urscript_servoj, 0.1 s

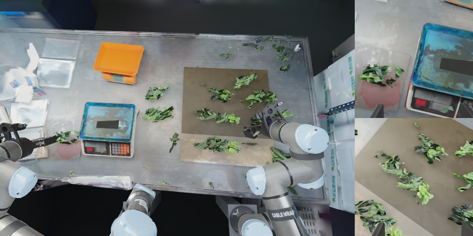R joints -75 -73 -111 -62 95 -15, 480 -287 339, 36 18 -92, 51 -86 3, 87. L joints -27 -78 -98 -81 73 51, 398 622 386, 37 6 -93, 17 -98 0, 87. Camera 298 6 1137, 25 6 -97, 1 -100 -5
servoj([-1.3028, -1.2811, -1.9364, -1.0901, 1.6526, -0.2557]) # right
rq_move(2) # right
servoj([-0.4683, -1.3640, -1.7059, -1.4065, 1.2681, 0.8879]) # left
rq_move(1) # left

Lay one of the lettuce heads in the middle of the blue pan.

servoj([-1.3535, -1.5590, -1.9348, -0.9037, 1.8234, -0.6508]) # right
